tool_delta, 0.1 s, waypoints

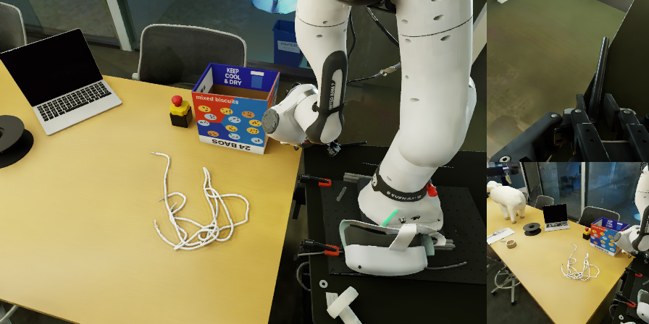R 320 825 737, 73 61 30, 38 0 -92, 26. Camera 839, 0 78 62, 100 0 0

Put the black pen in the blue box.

R503500499500499500499
